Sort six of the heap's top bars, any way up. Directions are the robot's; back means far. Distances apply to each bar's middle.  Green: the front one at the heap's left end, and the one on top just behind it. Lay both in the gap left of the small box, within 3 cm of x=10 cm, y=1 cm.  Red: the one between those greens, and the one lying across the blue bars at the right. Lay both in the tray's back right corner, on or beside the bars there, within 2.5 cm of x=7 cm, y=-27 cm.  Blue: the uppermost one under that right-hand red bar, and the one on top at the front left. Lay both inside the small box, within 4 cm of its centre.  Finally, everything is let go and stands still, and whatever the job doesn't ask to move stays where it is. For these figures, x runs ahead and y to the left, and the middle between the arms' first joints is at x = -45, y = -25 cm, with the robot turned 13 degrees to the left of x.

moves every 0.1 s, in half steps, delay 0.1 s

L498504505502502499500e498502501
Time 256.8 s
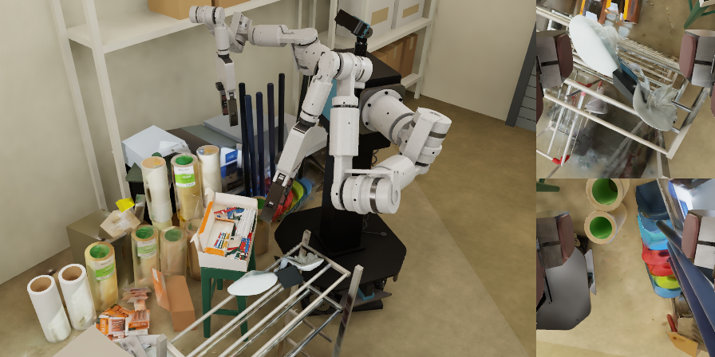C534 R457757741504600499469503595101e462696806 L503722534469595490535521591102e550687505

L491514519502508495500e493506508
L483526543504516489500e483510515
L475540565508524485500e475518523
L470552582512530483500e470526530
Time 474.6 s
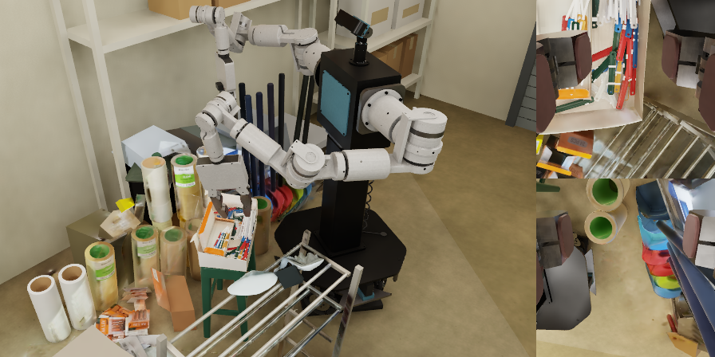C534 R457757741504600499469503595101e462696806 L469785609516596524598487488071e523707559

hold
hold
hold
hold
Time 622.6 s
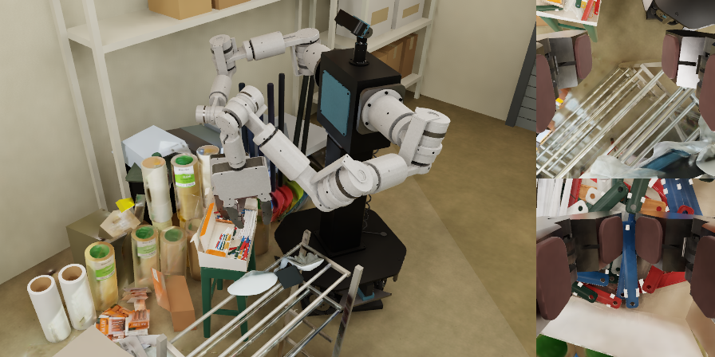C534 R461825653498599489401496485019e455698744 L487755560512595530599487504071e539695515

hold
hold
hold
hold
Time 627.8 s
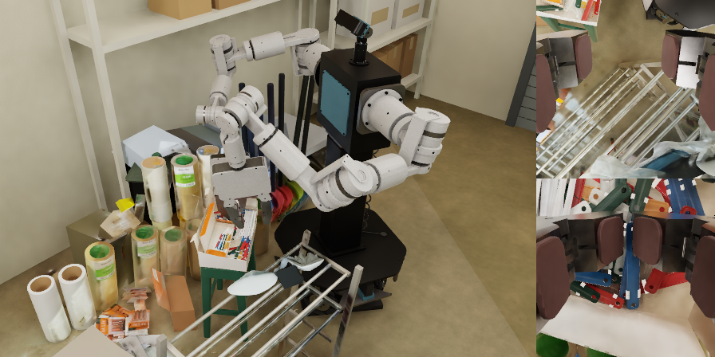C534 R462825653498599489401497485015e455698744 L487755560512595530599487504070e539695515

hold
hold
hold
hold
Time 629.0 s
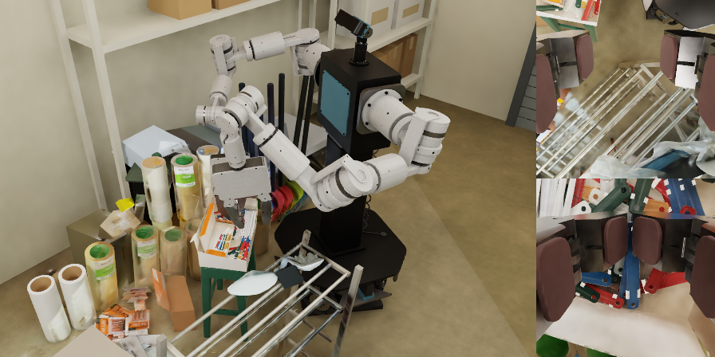C534 R462825653498599489401497485015e455698744 L487755560512595530599487504072e539695515

hold
hold
hold
hold
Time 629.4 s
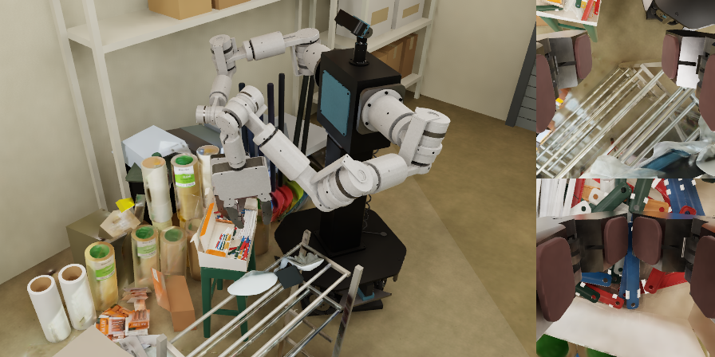C534 R462825653498599489401497485015e455698744 L487755560512595530599487504073e539695515

hold
hold
hold
hold
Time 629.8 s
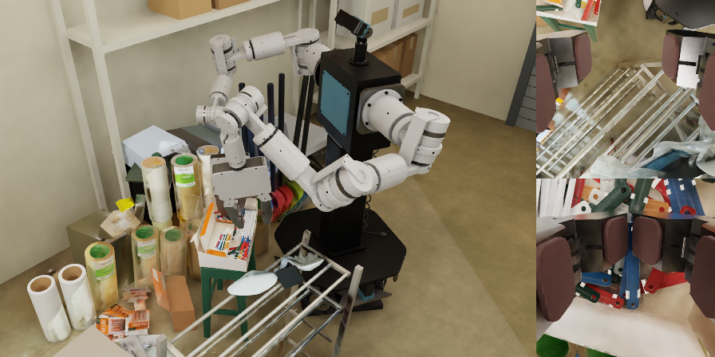C534 R462825653498599489401497485015e455698744 L487755560512595530599487504072e539695515

hold
hold
hold
hold
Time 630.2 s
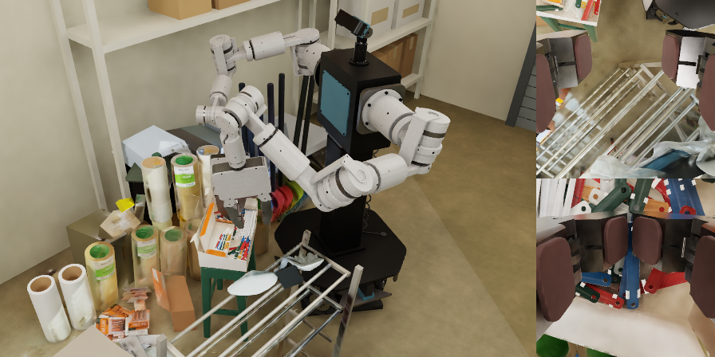C534 R462825653498599489401497485015e455698744 L487755560512595530599487504071e539695515

hold
hold
hold
hold
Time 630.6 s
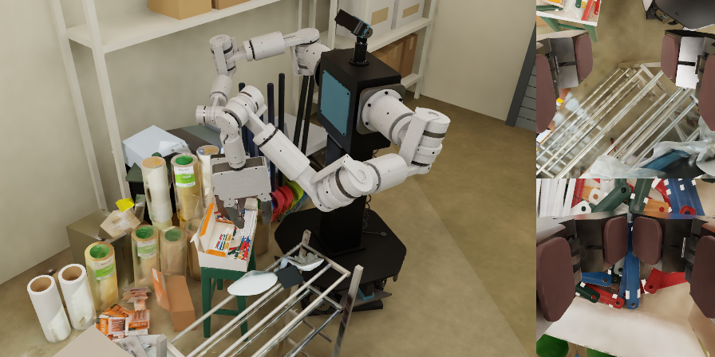C534 R462825653498599489401497485015e455698744 L487755560512595530599487504070e539695515

hold
hold
hold
hold
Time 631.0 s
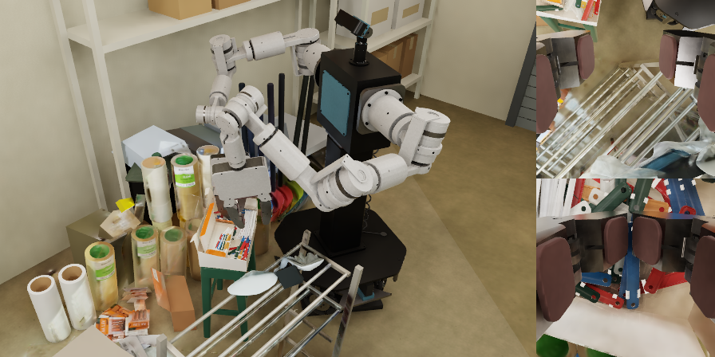C534 R462825653498599489401497485015e455698744 L487755560512595530599487504070e539695515

hold
hold
hold
hold
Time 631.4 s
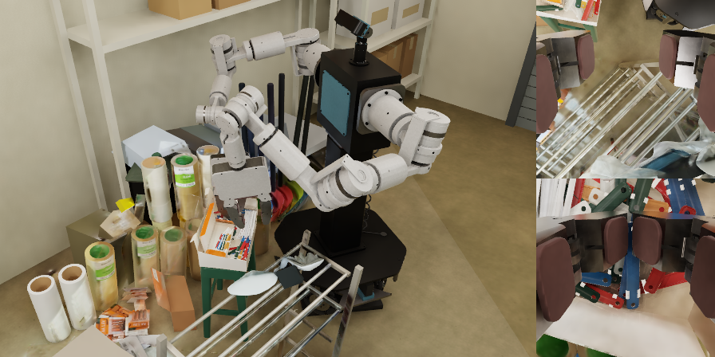C534 R462825653498599489401497485015e455698744 L487755560512595530599487504071e539695515

hold
hold
hold
hold
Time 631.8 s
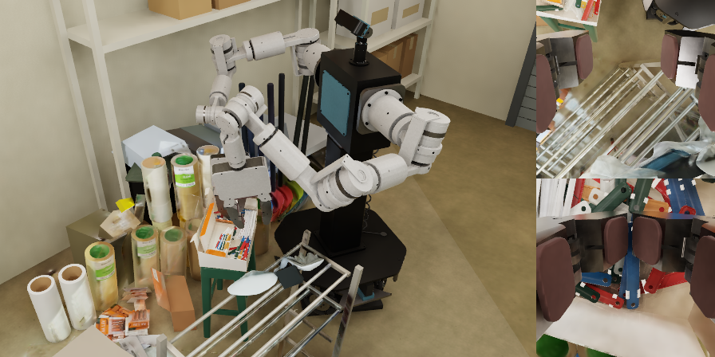C534 R462825653498599489401497485015e455698744 L487755560512595530599487504072e539695515

hold
hold
hold
hold
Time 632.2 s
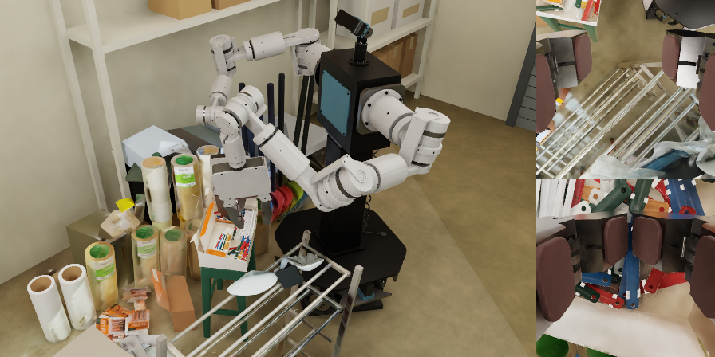C534 R462825653498599489401497485015e455698744 L487755560512595530599487504073e539695515

hold
hold
hold
hold
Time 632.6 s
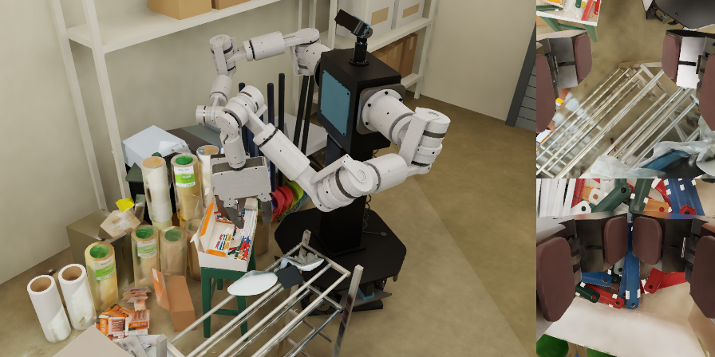C534 R462825653498599489401497485015e455698744 L487755560512595530599487504072e539695515

hold
hold
hold
hold
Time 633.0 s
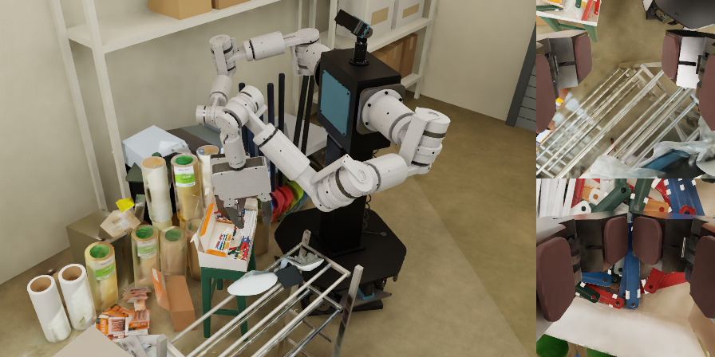C534 R462825653498599489401497485015e455698744 L487755560512595530599487504071e539695515

R500494500
R502490499
R500488500
R499486503
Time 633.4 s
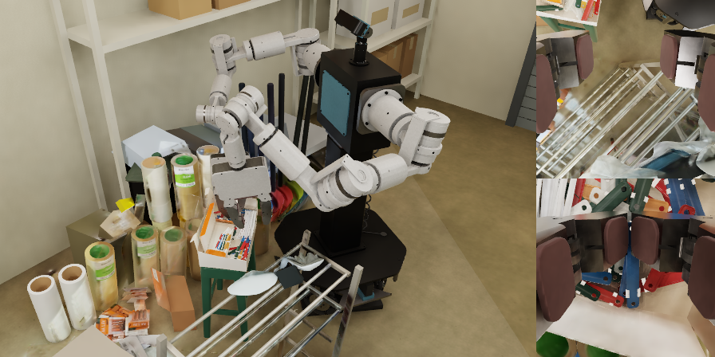C534 R462824654498599490401497485015e455697744 L487755560512595530599487504070e539695515

R496492502
R498496501
hold
hold
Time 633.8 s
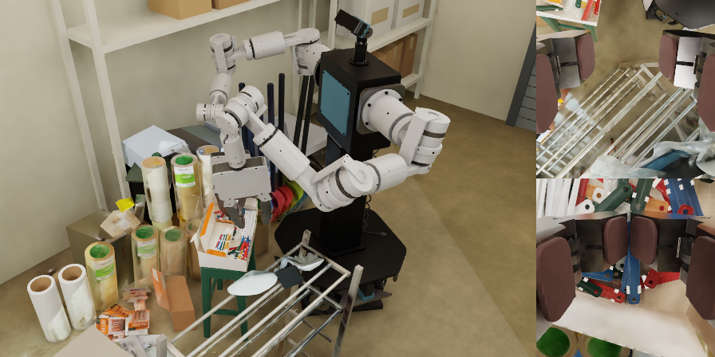C534 R462823654498599490401497484015e455696744 L487755560512595530599487504070e539695515

hold
hold
hold
hold
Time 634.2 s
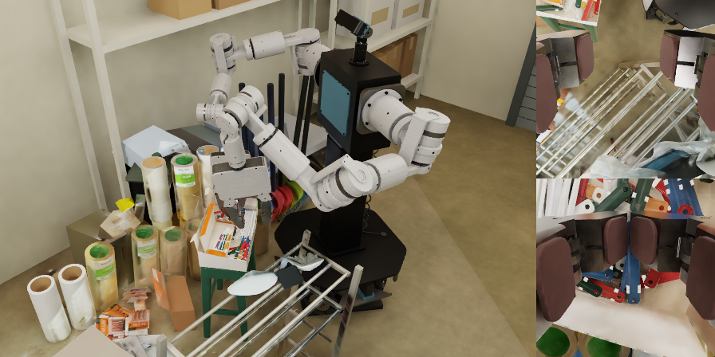C534 R462823654498599490401497484015e455696744 L487755560512595530599487504071e539695515

hold
hold
hold
hold
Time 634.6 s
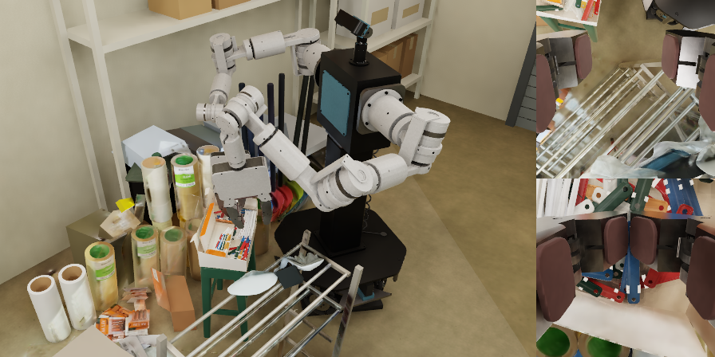C534 R462823654498599490401497484015e455696744 L487755560512595530599487504073e539695515

hold
hold
hold
hold
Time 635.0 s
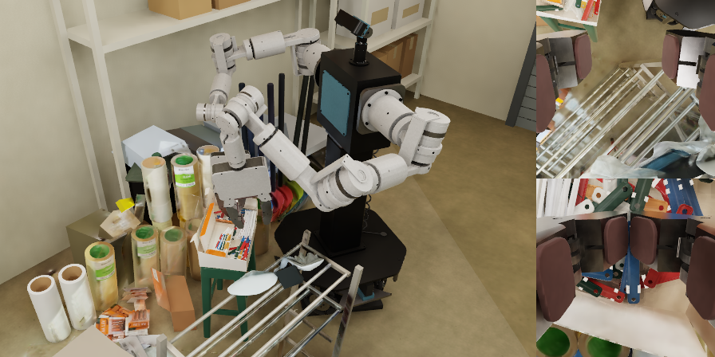C534 R462823654498599490401497484015e455696744 L487755560512595530599487504072e539695515

hold
hold
hold
hold
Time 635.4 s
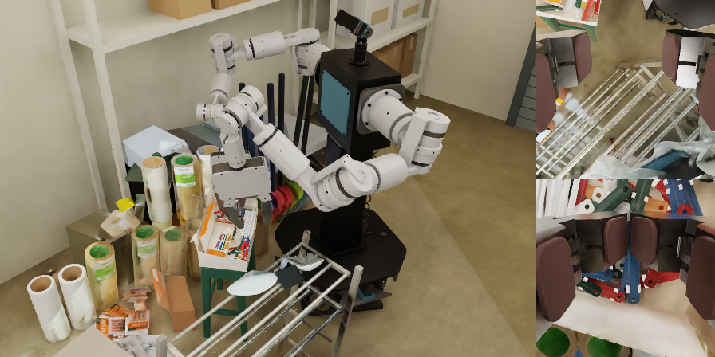C534 R462823654498599490401497484015e455696744 L487755560512595530599487504071e539695515

hold
hold
hold
hold
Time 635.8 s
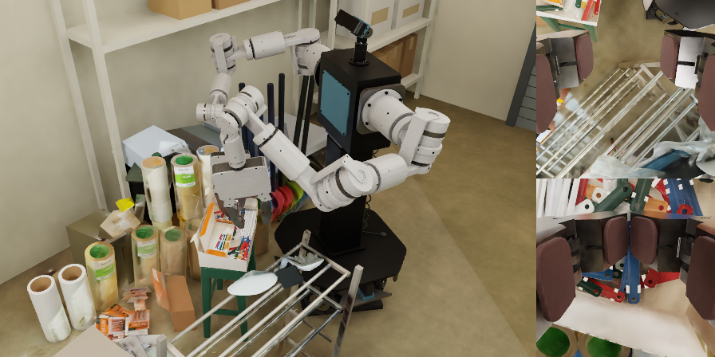C534 R462823654498599490401497484015e455696744 L487755560512595530599487504070e539695515

hold
hold
hold
hold
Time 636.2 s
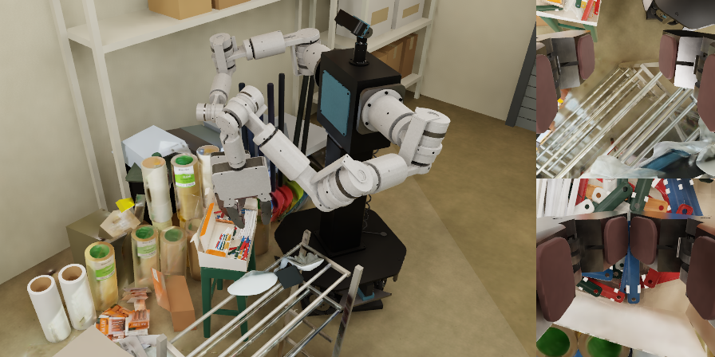C534 R462823654498599490401497484015e455696744 L487755560512595530599487504070e539695515

hold
hold
hold
hold
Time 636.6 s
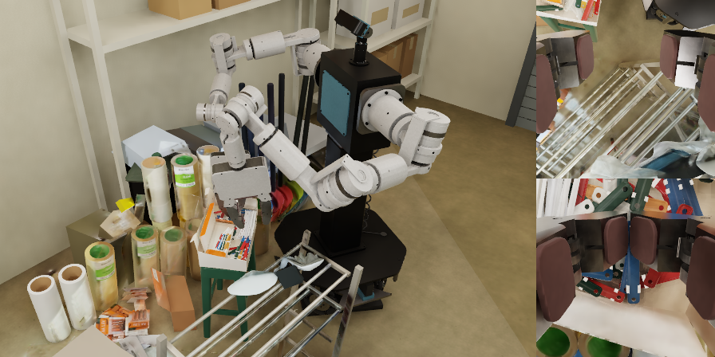C534 R462823654498599490401497484015e455696744 L487755560512595530599487504071e539695515

hold
hold
hold
hold
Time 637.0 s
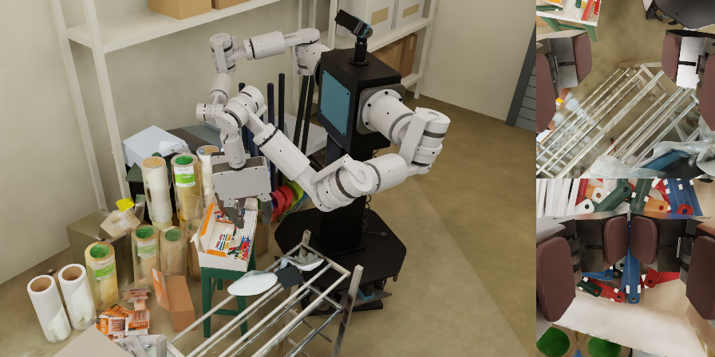C534 R462823654498599490401497484015e455696744 L487755560512595530599487504073e539695515

hold
hold
hold
hold
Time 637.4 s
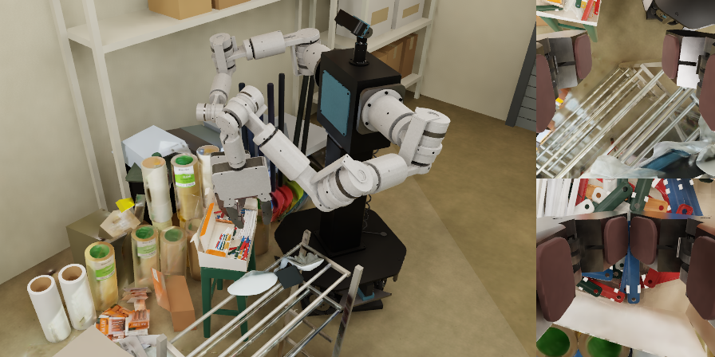C534 R462823654498599490401497484015e455696744 L487755560512595530599487504073e539695515

hold
hold
hold
hold
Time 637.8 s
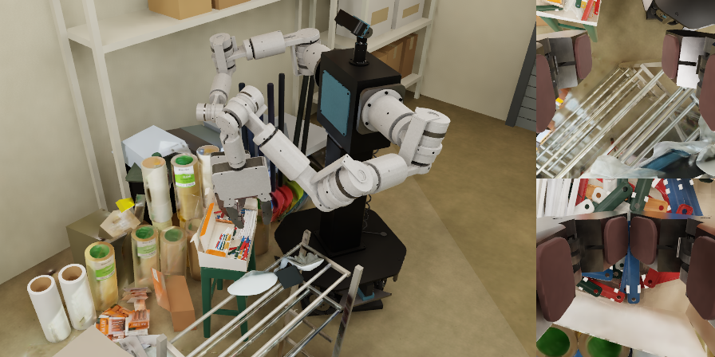C534 R462823654498599490401497484015e455696744 L487755560512595530599487504071e539695515

hold
hold
hold
hold
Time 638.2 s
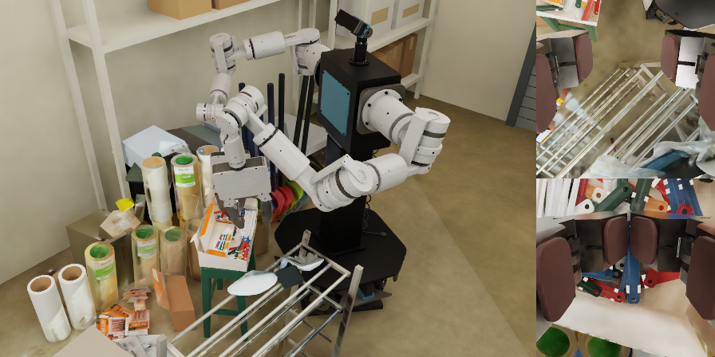C534 R462823654498599490401497484015e455696744 L487755560512595530599487504070e539695515

hold
hold
hold
hold
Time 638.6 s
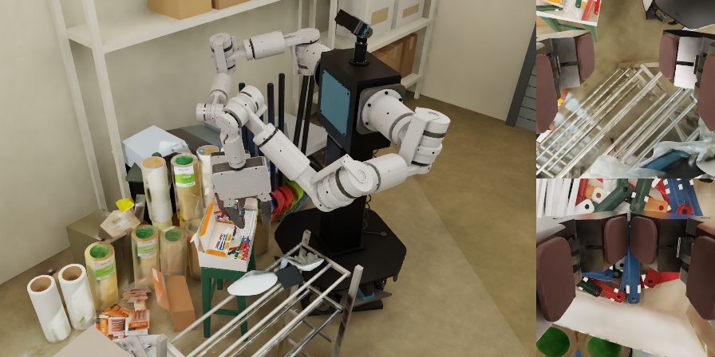C534 R462823654498599490401497484015e455696744 L487755560512595530599487504070e539695515

hold
hold
hold
hold
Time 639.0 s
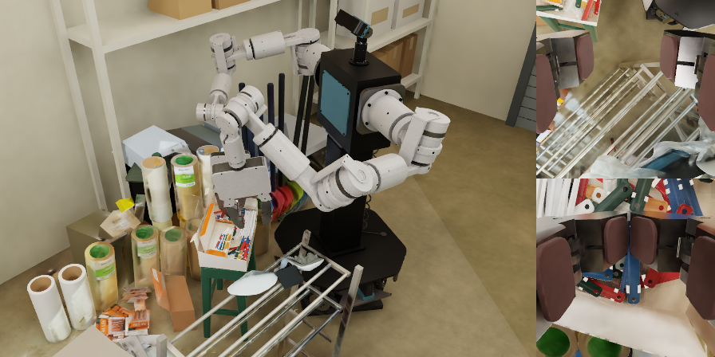C534 R462823654498599490401497484015e455696744 L487755560512595530599487504072e539695515

hold
hold
hold
hold
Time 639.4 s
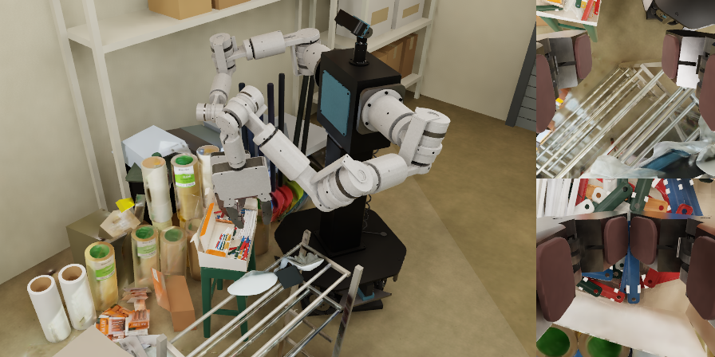C534 R462823654498599490401497484015e455696744 L487755560512595530599487504073e539695515

hold
hold
hold
hold
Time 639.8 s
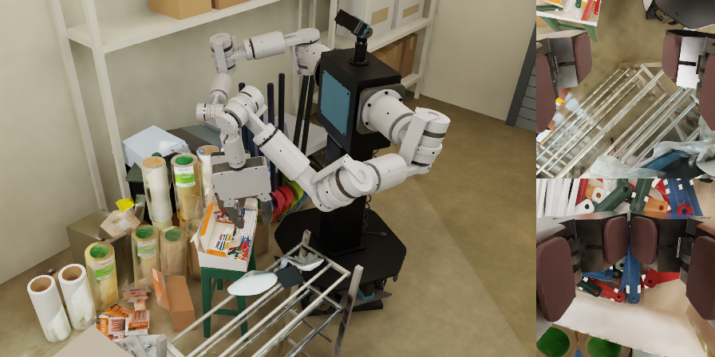C534 R462823654498599490401497484015e455696744 L487755560512595530599487504071e539695515

hold
hold
R498482501504516503500
R496462502506532504500
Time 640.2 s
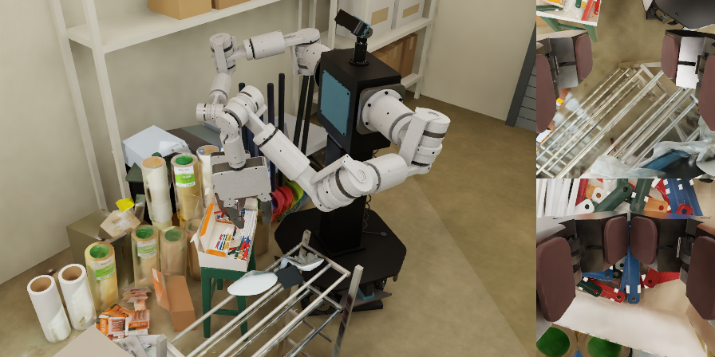C534 R462822654498600491401497488015e455696744 L487755560512595530599487504070e539695515

R496458497506534504500
R495466498505534502500
R494472496504536500500
R496476495504536498500
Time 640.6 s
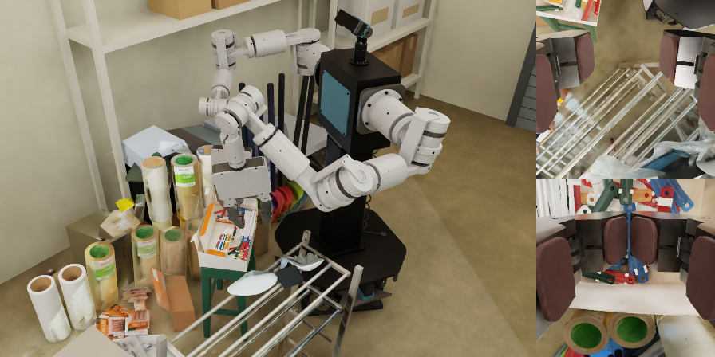C534 R461815655494600496401495514015e456691739 L487755560512595530599487504070e539695515

R498480496503536496500
R496482497503536496500
R496484497503536496500
R498486496500536496500
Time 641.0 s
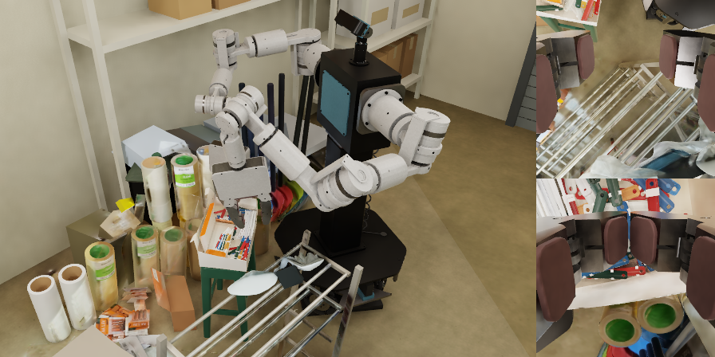C534 R460811654496600500408497540015e457690735 L487755560512595530599487504071e539695515

R498490496500536496500
R497492499502536495500
R496496500502536495500
R496500500499536494500
